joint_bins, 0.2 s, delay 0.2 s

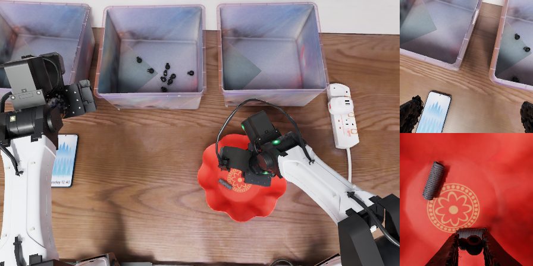R joints 28 98 58 -42 -8 -55, 273 -90 60, 7 16 -98, 99 -14 5, 20. L joints 13 85 77 -43 2 0, 390 345 250, 62 15 -77, 23 -97 0, 89. Camera 57 45 914, 35 0 -94, 2 -100 1

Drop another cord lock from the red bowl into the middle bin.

128 128 128 128 128 128 0 128 128 128 128 128 128 255
